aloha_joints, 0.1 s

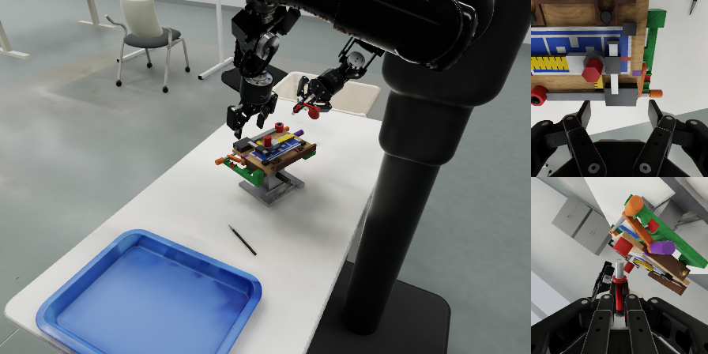R joints 49 -29 -24 59 23 52 14, 343 -78 199, 24 94 -24, -82 7 -57, 10. L joints -102 7 34 -81 18 -20 26, 393 107 196, 24 -10 -97, 29 96 -2, 73. Camera -76 807 677, 41 -69 -60, -86 -52 1
[-1.784, 0.120, 0.602, -1.405, 0.319, -0.348, 0.459, 0.83, 0.861, -0.507, -0.415, 1.035, 0.410, 0.913, 0.250, 0.11]

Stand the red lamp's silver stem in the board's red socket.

[-1.784, 0.120, 0.602, -1.405, 0.319, -0.348, 0.459, 0.84, 0.744, -0.484, -0.330, 1.131, 0.580, 0.873, 0.317, 0.00]
